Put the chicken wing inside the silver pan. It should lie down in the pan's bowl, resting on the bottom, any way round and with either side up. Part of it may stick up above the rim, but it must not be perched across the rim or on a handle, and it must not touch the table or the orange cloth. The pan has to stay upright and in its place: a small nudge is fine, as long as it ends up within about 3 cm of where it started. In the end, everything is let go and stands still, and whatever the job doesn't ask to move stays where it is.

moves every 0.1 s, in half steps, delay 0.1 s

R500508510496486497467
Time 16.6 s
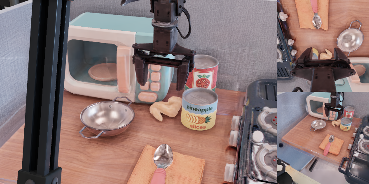C529 R510575388501600502405501530056

R492516523493470497468
R489526535485450493480
R489542545480438490500
R487554546478436490500
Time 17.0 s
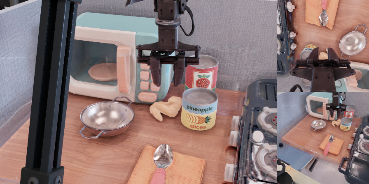C529 R513576392506600498400506508024

R482556543478434490500
R479562535477434492500
R478566528477434492500
R478560520483452493500
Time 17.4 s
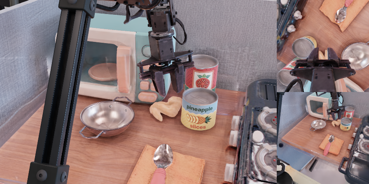C529 R514585399517598488408512463024

R479556514489468496500
R479540512496482499500
R482530511500492500500
R484516509
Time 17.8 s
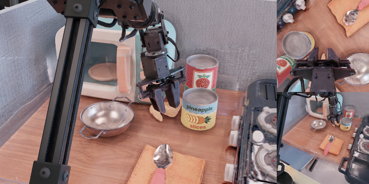C529 R514593400522596484416510447024

R484508507
R484506507
R482506507
R484504509
R484504507
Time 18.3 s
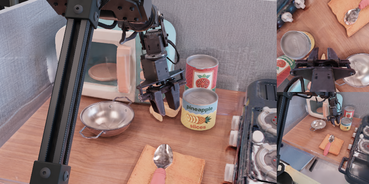C529 R513594400522596484416510446024

R486504508
R491502504
R496502501
hold
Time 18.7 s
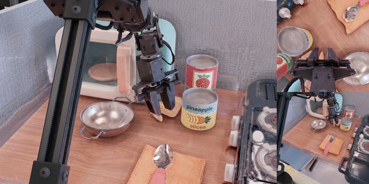C529 R512595401522596485417510445024

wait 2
R500504498
R500510498
R501514496
R502518492
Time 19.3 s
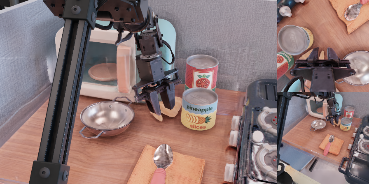C529 R512595402522597487418511444024

R500518492
R500518490
R502518490
R502520490
